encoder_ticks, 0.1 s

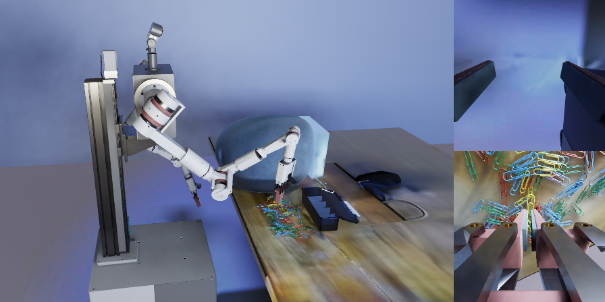R joints 137 -95 -68 -82 -17 134 24, 537 -342 41, -11 14 -98, -72 -69 -2, 4. L joints -51 -81 103 -105 8 48 -20, 284 432 -336, 30 0 -95, 1 -100 0, 78. Torso joints 476. Base. Camera 25 -1959 873, 17 92 -34, 98 -18 0
3609,970,1278,1110,1850,3567,2323,4,1470,1128,3215,858,2135,2590,1821,78,476,0,0,2048

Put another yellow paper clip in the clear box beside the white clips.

3624,975,1268,1126,1849,3565,2310,1,1470,1128,3215,858,2135,2590,1821,78,476,0,0,2048
